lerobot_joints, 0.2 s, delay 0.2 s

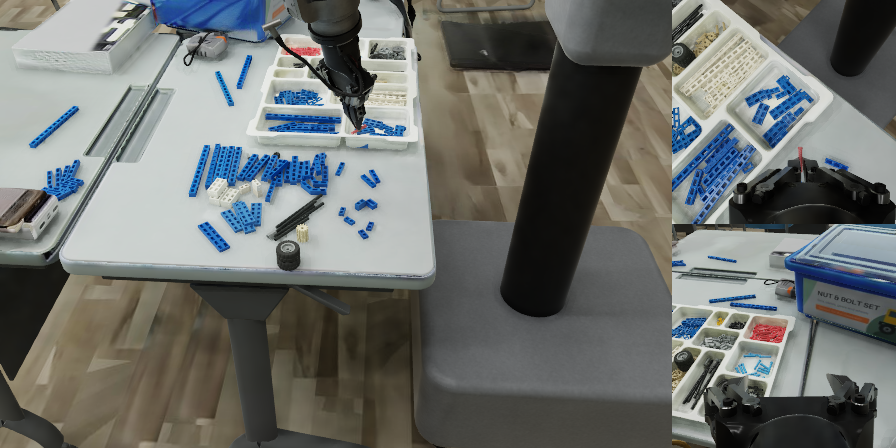R joints -125 68 70 136 31 -27 -25, 290 -334 122, 78 19 -60, 23 -97 -1, 88. L joints 123 61 -60 -108 -35 -6 37, 349 104 66, -17 -24 -96, -68 73 -6, 3. Camera 326 934 568, 5 -77 -64, -100 -7 0
{"right_j1.pos": -125.0, "right_j2.pos": 67.8, "right_j3.pos": 69.9, "right_j4.pos": 135.5, "right_j5.pos": 30.6, "right_j6.pos": -27.0, "right_j7.pos": -24.8, "right_grip.pos": 100, "left_j1.pos": 122.8, "left_j2.pos": 61.3, "left_j3.pos": -60.2, "left_j4.pos": -107.7, "left_j5.pos": -35.0, "left_j6.pos": -6.2, "left_j7.pos": 36.5, "left_grip.pos": 3}

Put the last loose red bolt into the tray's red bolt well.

{"right_j1.pos": -125.0, "right_j2.pos": 67.8, "right_j3.pos": 69.9, "right_j4.pos": 135.5, "right_j5.pos": 30.6, "right_j6.pos": -27.0, "right_j7.pos": -24.8, "right_grip.pos": 100, "left_j1.pos": 126.8, "left_j2.pos": 65.0, "left_j3.pos": -65.9, "left_j4.pos": -103.6, "left_j5.pos": -45.8, "left_j6.pos": 0.5, "left_j7.pos": 34.8, "left_grip.pos": 0}
